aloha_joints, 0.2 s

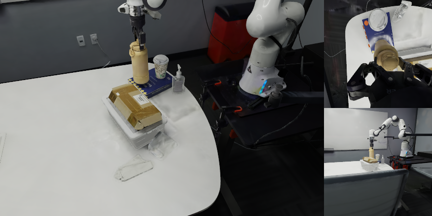R joints -79 28 46 -114 -27 132 -26, 487 -354 305, 0 1 -100, -11 99 1, 68. Camera 704 735 935, -21 -68 -70, -95 30 0
[-1.384, 0.481, 0.800, -1.997, -0.468, 2.309, -0.449, 0.77]

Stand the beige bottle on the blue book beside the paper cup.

[-1.391, 0.471, 0.803, -2.009, -0.464, 2.314, -0.452, 0.31]
